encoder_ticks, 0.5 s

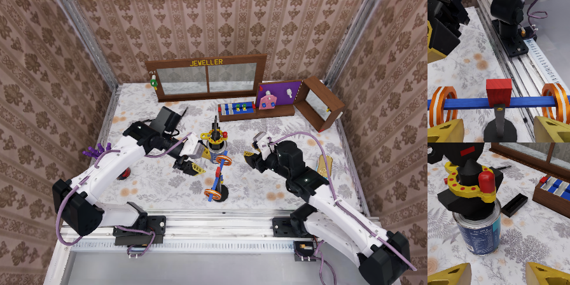R joints 33 43 29 -11 -9 -5, 232 -120 199, 65 63 -42, 70 -72 1, 36. L joints -37 74 68 -58 56 60, 150 40 258, -27 -83 -50, -95 30 1, 46. Camera -172 -22 947, 50 4 -86, 2 -100 -4
2420,2534,2378,1924,1945,1992,36,1630,2889,2823,1388,2690,2728,46

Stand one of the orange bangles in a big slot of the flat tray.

2646,2447,2403,1763,2003,2026,36,1630,2889,2823,1388,2690,2728,46
